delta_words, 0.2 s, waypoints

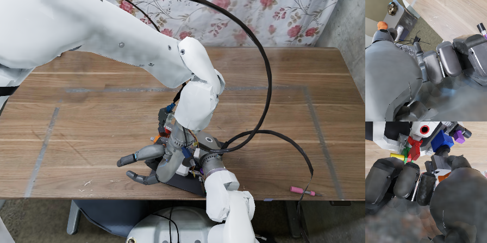R -14 710 369, -47 85 24, -42 3 -91, 21, tips -49 -138 237, -49 -169 238, -18 -133 140, 0 -134 138, 15 -145 126. L -135 591 257, -94 29 15, 29 96 -4, 38, tips -64 140 220, -65 188 220, -27 150 121, -12 153 121, 8 162 108. Camera 866, 0 84 55, 100 0 0

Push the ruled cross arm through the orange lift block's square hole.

R left 1 up 1 tipaway 0 open 18t500500500i500500500l500500500 L right 0 tipaway 0 open 2t500500500i500499500m500500500r500500500
